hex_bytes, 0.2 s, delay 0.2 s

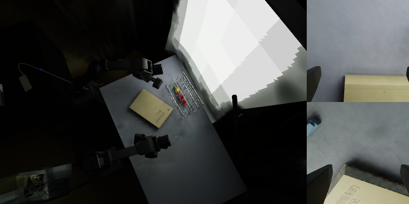R -14 1099 83, 4 95 30, -99 0 13, 69. L -33 1103 439, 12 99 3, 85 -9 -52, 85. Camera 1193, -1 96 27, 100 1 0

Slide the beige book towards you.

80080080080080080033E7FD80080C7FF8047F7009
